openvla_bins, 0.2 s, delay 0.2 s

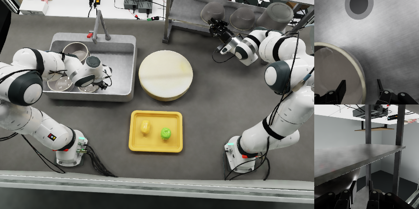R 330 -512 1170, -64 -75 18, -77 60 -24, 26. L -398 -120 1285, -21 27 94, 90 42 8, 59. Camera 1220, 1 -35 -94

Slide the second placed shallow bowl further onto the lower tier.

128 128 128 128 128 128 75 128 128 128 128 128 128 166
